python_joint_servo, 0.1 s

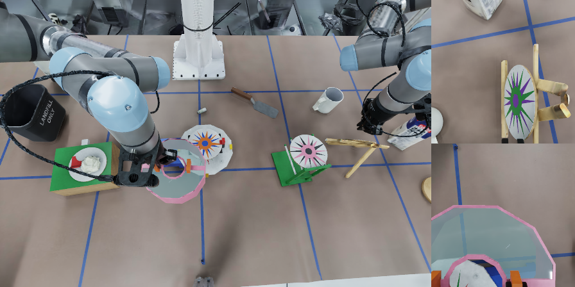R joints 53 -31 76 -107 124 50, 651 -132 255, -2 -2 -100, -8 -100 2, 11. L joints -66 -103 -106 -74 -123 -107, 525 563 204, -7 20 -98, 98 -17 -10, 12. Camera 852 -1 823, -41 6 -91, 6 100 4
right.servo_j([0.923, -0.539, 1.330, -1.861, 2.157, 0.877])
right.gripper.move(0.011)
left.servo_j([-1.144, -1.802, -1.846, -1.286, -2.143, -1.876])
left.gripper.move(0.012)

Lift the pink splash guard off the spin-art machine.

right.servo_j([0.938, -0.537, 1.160, -1.701, 2.169, 1.044])
right.gripper.move(0.000)
left.gripper.move(0.013)
